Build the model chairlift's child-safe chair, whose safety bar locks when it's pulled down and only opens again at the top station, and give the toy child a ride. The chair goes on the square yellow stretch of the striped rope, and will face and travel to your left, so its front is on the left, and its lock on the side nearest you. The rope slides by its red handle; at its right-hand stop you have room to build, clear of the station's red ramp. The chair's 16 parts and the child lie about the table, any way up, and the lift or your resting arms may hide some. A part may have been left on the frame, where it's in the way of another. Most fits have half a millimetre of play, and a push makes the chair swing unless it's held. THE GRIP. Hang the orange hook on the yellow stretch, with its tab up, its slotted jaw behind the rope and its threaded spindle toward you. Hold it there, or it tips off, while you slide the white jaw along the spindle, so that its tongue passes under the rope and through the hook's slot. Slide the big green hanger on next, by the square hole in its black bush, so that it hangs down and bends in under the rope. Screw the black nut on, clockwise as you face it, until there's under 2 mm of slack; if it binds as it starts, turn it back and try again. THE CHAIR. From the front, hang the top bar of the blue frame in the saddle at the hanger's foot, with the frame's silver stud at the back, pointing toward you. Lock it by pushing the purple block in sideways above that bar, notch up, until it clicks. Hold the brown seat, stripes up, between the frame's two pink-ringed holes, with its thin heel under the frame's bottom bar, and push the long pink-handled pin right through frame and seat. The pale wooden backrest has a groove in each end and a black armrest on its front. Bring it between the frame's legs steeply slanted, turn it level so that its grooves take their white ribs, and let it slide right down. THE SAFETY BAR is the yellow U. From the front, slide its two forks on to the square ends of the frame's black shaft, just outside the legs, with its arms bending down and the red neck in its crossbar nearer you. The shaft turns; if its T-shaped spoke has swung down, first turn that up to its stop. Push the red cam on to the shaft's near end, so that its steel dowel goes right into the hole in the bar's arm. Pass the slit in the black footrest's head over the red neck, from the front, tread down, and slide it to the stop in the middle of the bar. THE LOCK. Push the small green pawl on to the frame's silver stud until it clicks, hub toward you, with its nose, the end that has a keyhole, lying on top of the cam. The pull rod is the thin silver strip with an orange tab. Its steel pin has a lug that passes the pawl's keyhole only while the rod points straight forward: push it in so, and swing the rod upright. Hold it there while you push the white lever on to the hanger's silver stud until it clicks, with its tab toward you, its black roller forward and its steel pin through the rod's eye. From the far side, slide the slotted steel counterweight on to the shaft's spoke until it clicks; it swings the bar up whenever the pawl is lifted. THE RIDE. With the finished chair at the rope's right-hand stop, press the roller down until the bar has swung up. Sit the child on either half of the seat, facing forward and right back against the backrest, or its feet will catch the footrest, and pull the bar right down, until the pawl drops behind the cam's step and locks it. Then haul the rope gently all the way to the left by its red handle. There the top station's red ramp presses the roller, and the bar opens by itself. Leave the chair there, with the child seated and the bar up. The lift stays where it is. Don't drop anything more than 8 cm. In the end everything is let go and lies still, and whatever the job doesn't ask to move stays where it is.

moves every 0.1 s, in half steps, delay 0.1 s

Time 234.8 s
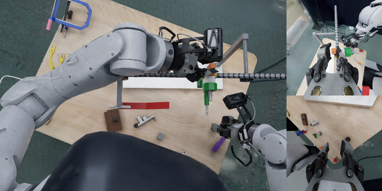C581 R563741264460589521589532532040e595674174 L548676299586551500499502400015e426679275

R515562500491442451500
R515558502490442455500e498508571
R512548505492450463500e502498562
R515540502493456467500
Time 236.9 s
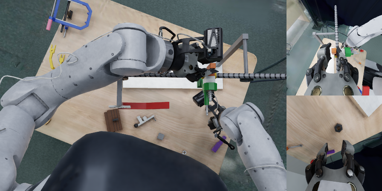C581 R566758274494599515586497551044e592678191 L548676299586551500499502400015e426679275

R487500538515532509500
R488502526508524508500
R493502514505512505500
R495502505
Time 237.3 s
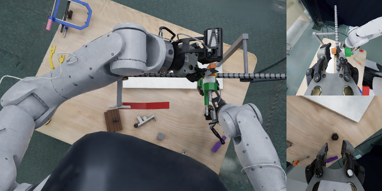C581 R564758281493597524594498535044e590680192 L548676299586551500499502400015e426679275

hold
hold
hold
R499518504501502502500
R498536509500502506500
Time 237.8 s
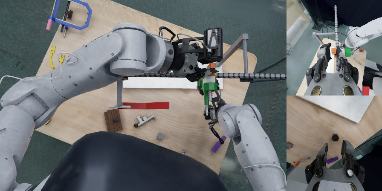C581 R564759281492596525594499534044e589681192 L548676299586551500499502400015e426679275

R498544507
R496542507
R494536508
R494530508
